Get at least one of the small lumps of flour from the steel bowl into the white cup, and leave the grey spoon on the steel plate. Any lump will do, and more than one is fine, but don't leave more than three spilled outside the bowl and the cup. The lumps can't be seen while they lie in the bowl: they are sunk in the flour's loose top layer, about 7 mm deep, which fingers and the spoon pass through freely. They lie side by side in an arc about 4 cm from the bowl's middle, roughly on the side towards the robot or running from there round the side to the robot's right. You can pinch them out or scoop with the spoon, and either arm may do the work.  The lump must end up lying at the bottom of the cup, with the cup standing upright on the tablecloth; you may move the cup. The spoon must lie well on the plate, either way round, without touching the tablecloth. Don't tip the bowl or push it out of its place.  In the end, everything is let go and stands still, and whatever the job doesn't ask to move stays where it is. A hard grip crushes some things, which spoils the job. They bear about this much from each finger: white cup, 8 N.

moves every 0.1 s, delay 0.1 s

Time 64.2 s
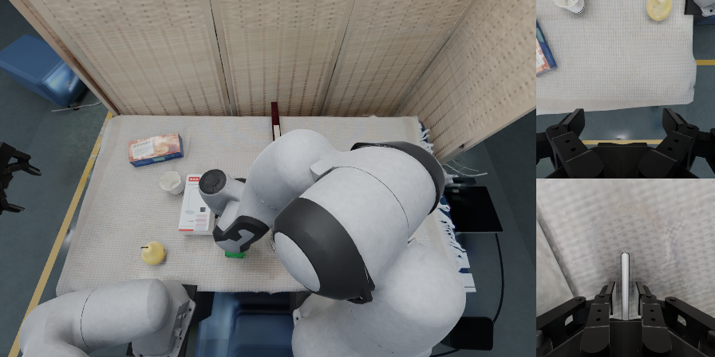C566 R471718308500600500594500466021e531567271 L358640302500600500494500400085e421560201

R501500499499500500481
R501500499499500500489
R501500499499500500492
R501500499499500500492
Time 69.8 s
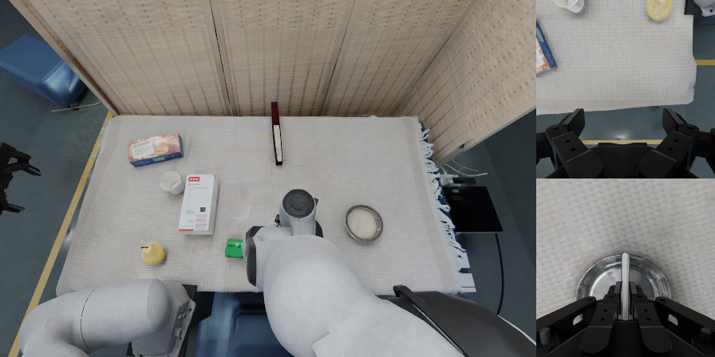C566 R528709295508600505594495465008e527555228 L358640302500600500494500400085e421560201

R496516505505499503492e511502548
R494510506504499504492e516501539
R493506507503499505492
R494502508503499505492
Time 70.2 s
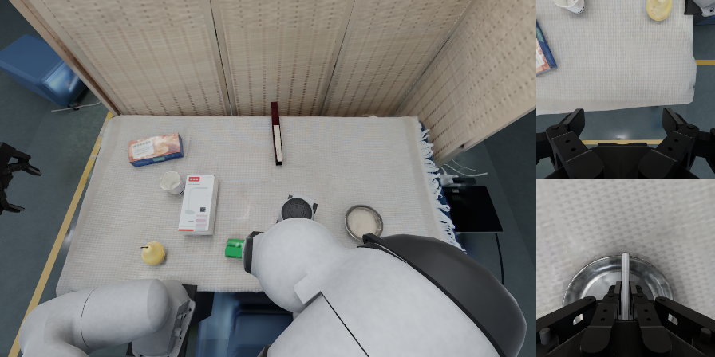C566 R529715294509599508594494465008e525556238 L358640302500600500494500400085e421560201

R494500509503499504492
R500500500500500500492
hold
R500495500
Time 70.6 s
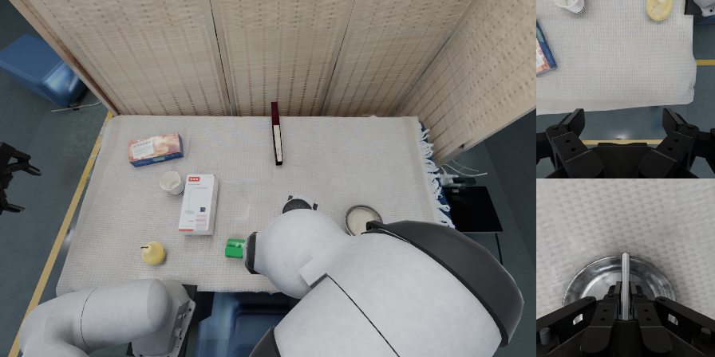C566 R529715294508599508594495465008e526556241 L358640302500600500494500400085e421560201

R500495500
R500496500e497499489
R501497500
R503499500
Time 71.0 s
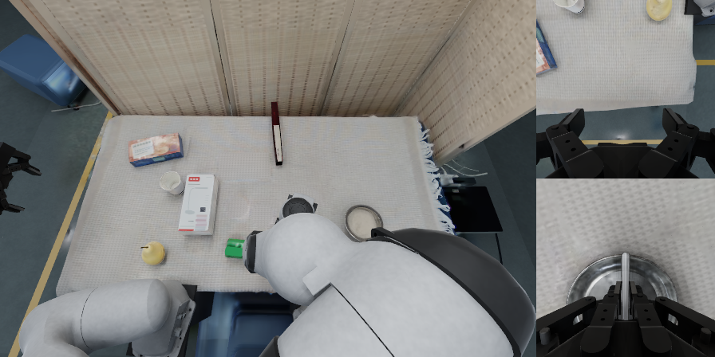C566 R528714294507599508594496465008e527556239 L358640302500600500494500400085e421560201

R504499500
R504500500
R504500500
R503500500
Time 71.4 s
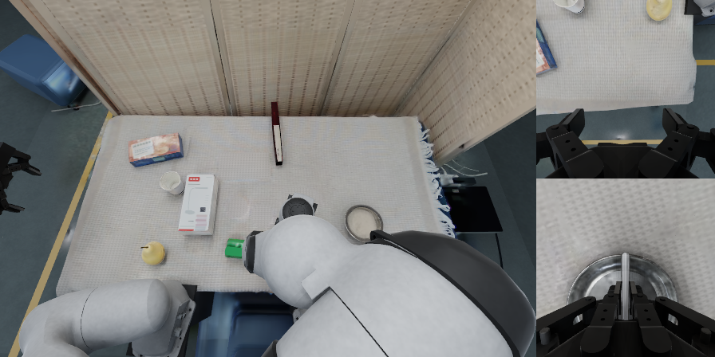C566 R528714294508599508593496464008e526556239 L358640302500600500494500400085e421560201

R502500500
hold
hold
hold
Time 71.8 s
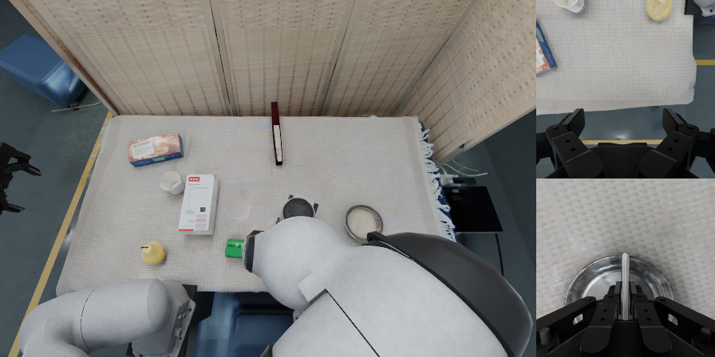C566 R529714294508599508593495464008e526556238 L358640302500600500494500400085e421560201

hold
hold
hold
hold
R500500501500500500537
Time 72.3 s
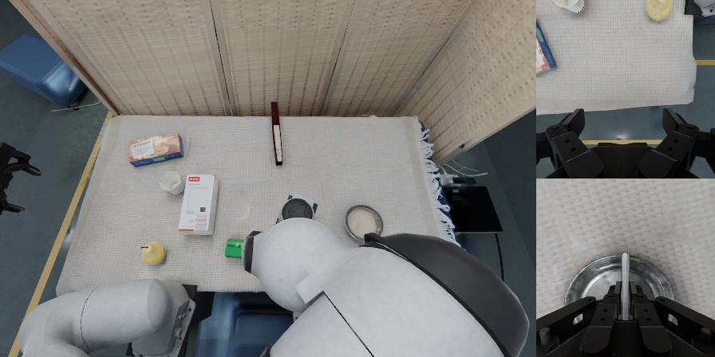C566 R528714294509599508594495465008e525556238 L358640302500600500494500400085e421560201

R500500501500500500537
R500500501500500500535
R500500501500500500527
R500500501500500500519
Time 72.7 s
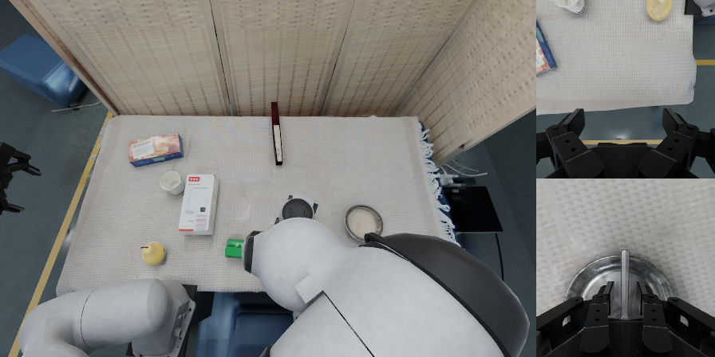C566 R529714294509599508593495465030e525556238 L358640302500600500494500400085e421560201

R500500500500500500510
hold
hold
hold
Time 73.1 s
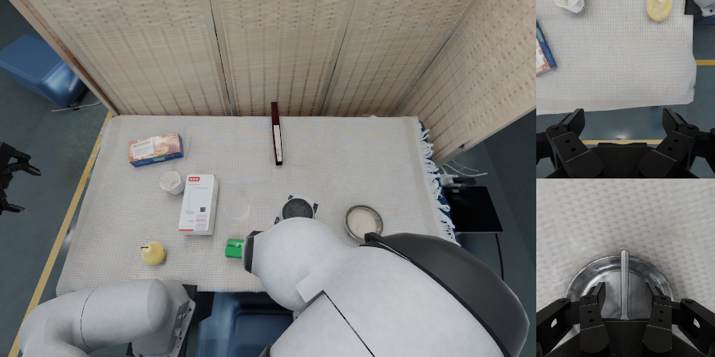C566 R529714294509599508593495465045e525556238 L358640302500600500494500400085e421560201

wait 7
R500494501
R499488502499500500500
R498474504498500501500
R496462508498499501500
R495448517502498501500e468523393
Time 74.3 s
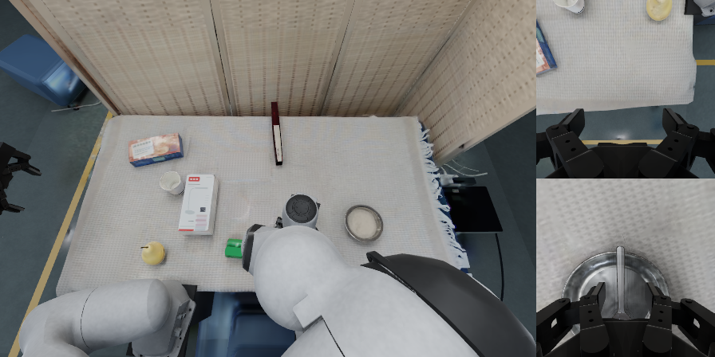C566 R529712293507600503593495464045e523557230 L358640302500600500494500400085e421560201

R494437524506498502500e471530391
R495435529505499502500
R495438529504499502500
R497447526500499502500
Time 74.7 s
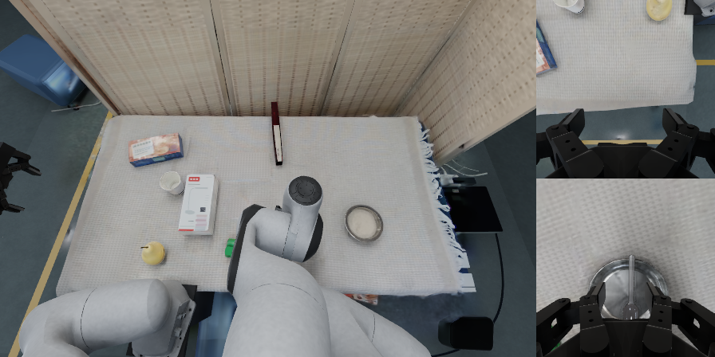C566 R526697299503600504594499465045e516562207 L358640302500600500494500400085e421560201

R498456522497500502500
R499467516495500502500
R501476513495501502500
R503486508496501501500
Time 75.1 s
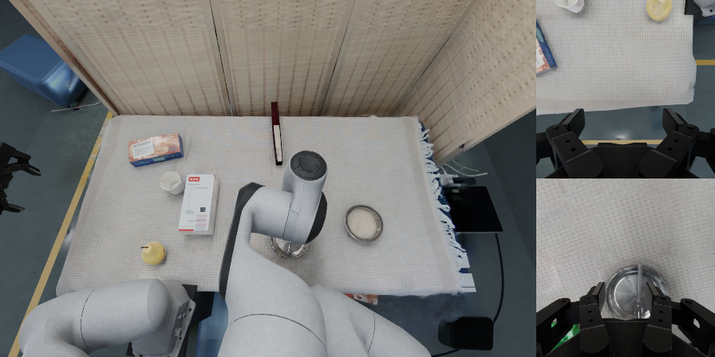C566 R524684306501600503594501466045e512566199 L358640302500600500494500400085e421560201

R503493503497501500500
R503497500
R503499499
R503499499
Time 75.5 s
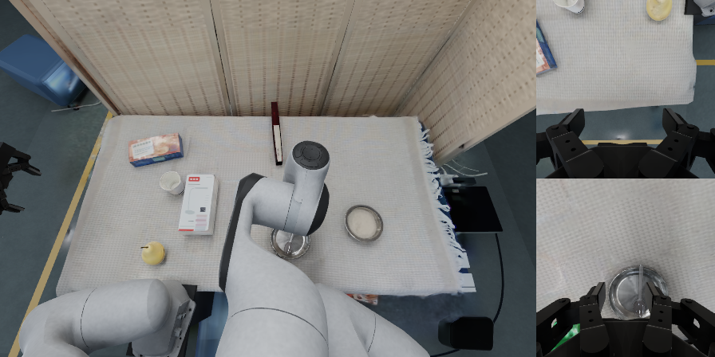C566 R524681307500600502594501465045e512566200 L358640302500600500494500400085e421560201

R503498500
R502499500
hold
hold
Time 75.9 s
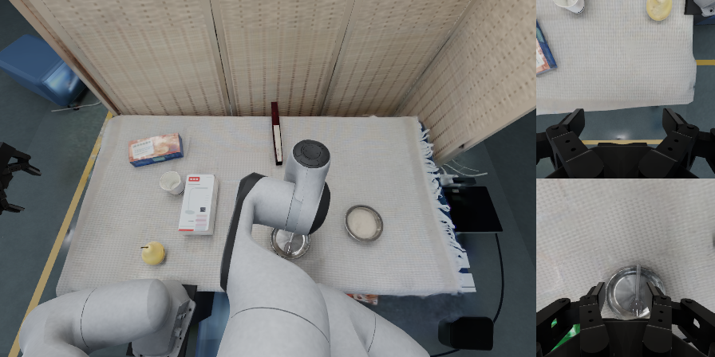C566 R525681307501600501594500466045e512566200 L358640302500600500494500400085e421560201

hold
hold
hold
hold
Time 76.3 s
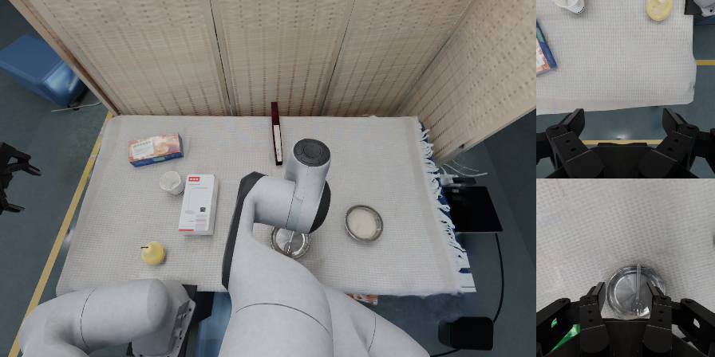C566 R525681307500600500594500465045e513565201 L358640302500600500494500400085e421560201

hold
hold
hold
hold
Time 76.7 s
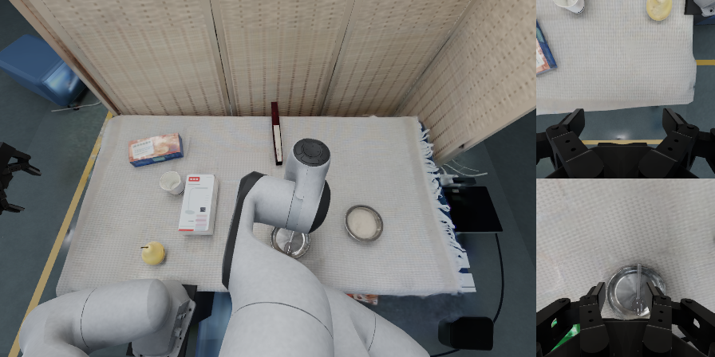C566 R525681307500600500594500465045e513565202 L358640302500600500494500400085e421560201

hold
hold
hold
hold
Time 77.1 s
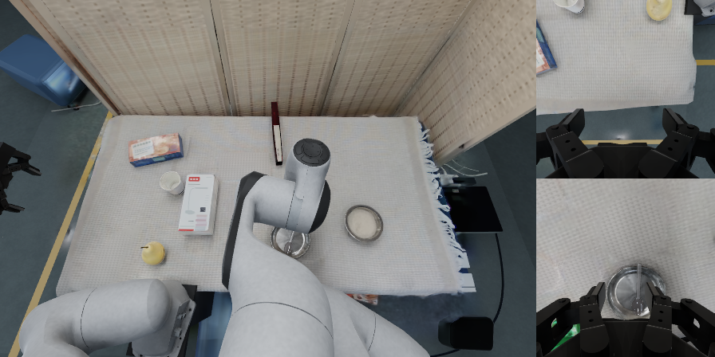C566 R525681307500600500594500465045e513565202 L358640302500600500494500400085e421560201

hold
hold
hold
hold
